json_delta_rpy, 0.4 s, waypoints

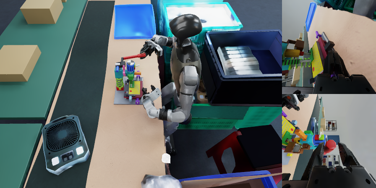R 217 -86 246, 60 80 1, 1 -1 100, 34. L 194 23 40, 4 -87 -50, -52 41 -75, 0. Camera 260 737 948, -3 -61 -79, -100 5 0

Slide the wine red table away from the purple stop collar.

{"right": {"rotation": {"roll": 0.0, "pitch": 0.1, "yaw": 0.0}, "grip": 0.41}, "left": {"position": {"x": 0.9, "y": -9.3, "z": -0.1}}}
